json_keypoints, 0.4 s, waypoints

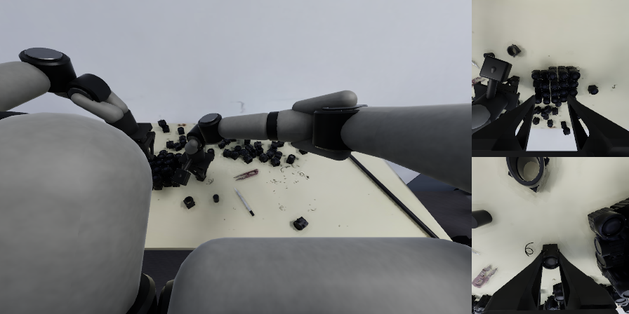R 443 192 24, -1 0 -100, 35 94 0, 26. L 397 332 170, 0 0 -100, 0 100 0, 54. Base. Camera 64 62 510, 69 0 -72, 0 -100 0
{"right": {"points": [443.9, 191.7, 144.4, 435.2, 170.4, 24.4, 451.3, 213.4, 24.4]}, "left": {"points": [397.5, 332.7, 289.9, 397.1, 369.3, 169.7, 397.2, 295.2, 170.0]}, "base": [0.0, 0.0, 0.000]}

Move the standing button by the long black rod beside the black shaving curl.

{"right": {"points": [443.8, 191.7, 144.4, 431.9, 162.1, 24.4, 454.3, 221.7, 24.4]}, "left": {"points": [397.5, 332.6, 289.9, 397.0, 369.6, 169.8, 397.3, 295.0, 170.0]}, "base": [-0.2, -0.1, 0.000]}
